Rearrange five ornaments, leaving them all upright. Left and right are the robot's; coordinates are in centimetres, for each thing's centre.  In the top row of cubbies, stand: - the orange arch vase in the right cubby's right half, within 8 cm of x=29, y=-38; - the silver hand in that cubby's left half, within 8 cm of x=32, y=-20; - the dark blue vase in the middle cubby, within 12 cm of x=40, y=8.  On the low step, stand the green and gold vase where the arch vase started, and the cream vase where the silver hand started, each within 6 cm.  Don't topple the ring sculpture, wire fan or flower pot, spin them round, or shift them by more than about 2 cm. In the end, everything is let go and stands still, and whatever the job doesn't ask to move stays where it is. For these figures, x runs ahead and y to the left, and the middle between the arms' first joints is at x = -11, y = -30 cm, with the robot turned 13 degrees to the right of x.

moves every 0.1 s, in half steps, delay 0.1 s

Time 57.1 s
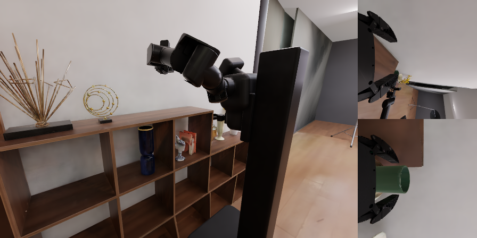C514 R570578602417501555555500583105e681564506 L490484514527518595596500473106e514488381

R592526440495502496500
R572524457495502496500
R552524471497502495500
R526518485
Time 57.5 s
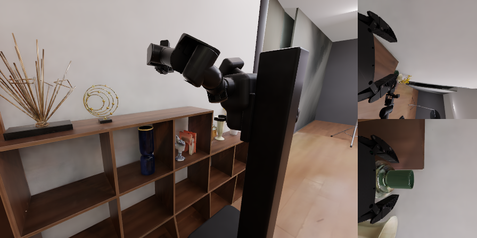C514 R583579593416501555555500584105e689555497 L490484514527518595596500473106e514488381

R512520495495502496500e510488501
R506516500e509494505
R504516498
R504516498
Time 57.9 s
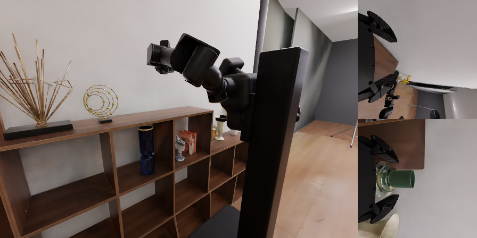C514 R584579593417502555555500583105e691553496 L490484514527518595596500473106e514488381

R504516498
R503514500
R503508500
R500504500
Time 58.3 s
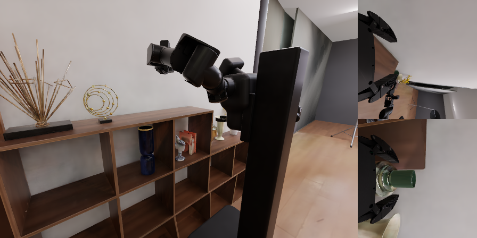C514 R585581592417503556556500583105e691553496 L490484514527518595596500473106e514488381

hold
hold
hold
hold
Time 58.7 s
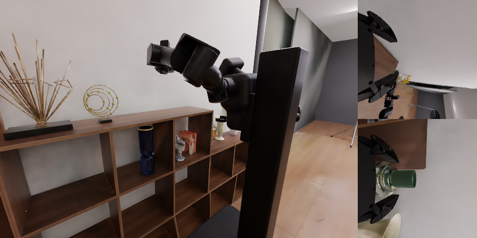C514 R585581592417504556556500583105e691552496 L490484514527518595596500473106e514488381

hold
hold
hold
hold
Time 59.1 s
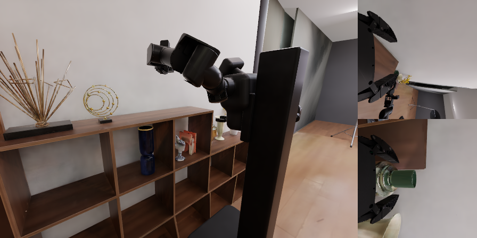C514 R585581592417504556556500583105e691552496 L490484514527518595596500473106e514488381

hold
hold
hold
hold
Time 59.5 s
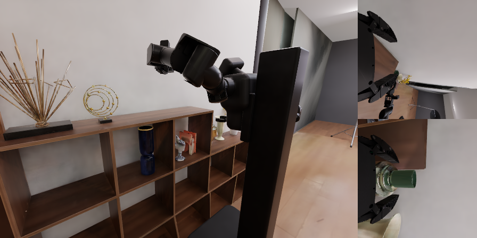C514 R585581592417504556556500583105e691553496 L490484514527518595596500473106e514488381

hold
hold
hold
hold
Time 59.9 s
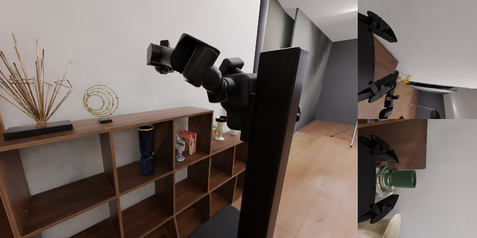C514 R585581592417504556556500583105e691553496 L490484514527518595596500473106e514488381

done
